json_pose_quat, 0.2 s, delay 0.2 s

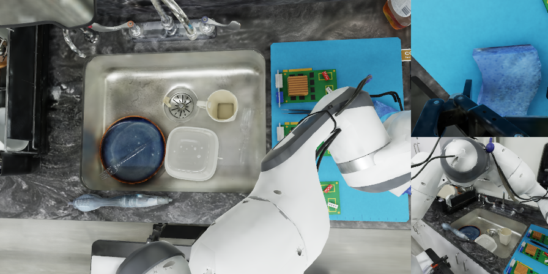R 527 -489 30, 12 -10 -99, 55 84 -2, 88. Camera 444 -185 865, 8 13 -99, 2 -99 -13
{"arm": {"position": [0.527, -0.489, 0.030], "rotation": [0.071, 0.285, 0.955, -0.032], "gripper": 0.088}}

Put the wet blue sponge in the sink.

{"arm": {"position": [0.537, -0.498, 0.020], "rotation": [0.082, 0.281, 0.956, -0.023]}}
